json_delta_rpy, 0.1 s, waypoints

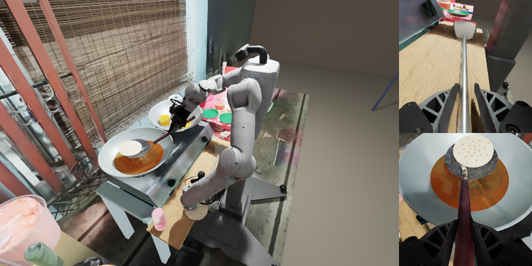R 353 264 484, 41 45 -79, 73 -69 -2, 20. L 113 264 224, -1 -89 -45, -98 -8 18, 28. Camera -119 907 1103, 33 -71 -62, -91 -42 0

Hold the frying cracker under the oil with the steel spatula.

{"right": {"position": {"x": -0.4, "y": -0.1, "z": 0.7}, "rotation": {"roll": 0.0, "pitch": 0.1, "yaw": 0.0}, "grip": 0.00}, "left": {"position": {"x": -1.0, "y": -0.1, "z": 13.8}, "rotation": {"roll": -0.2, "pitch": -0.1, "yaw": -0.1}}}
